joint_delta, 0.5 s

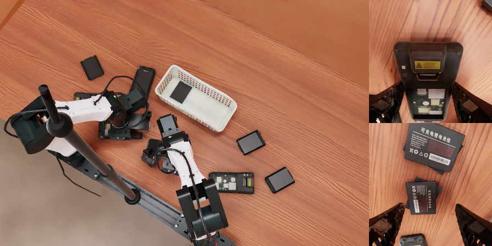R joints 51 93 52 -47 -1 -59, 167 -40 51, 2 4 -100, 94 33 3, 72. L joints -25 80 33 -42 0 34, 171 171 21, 1 -1 -100, -86 -52 -1, 70. Camera -54 -205 1394, 24 15 -96, 52 -85 0

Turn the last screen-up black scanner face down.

R504519478509508497499 L500506495500499497479
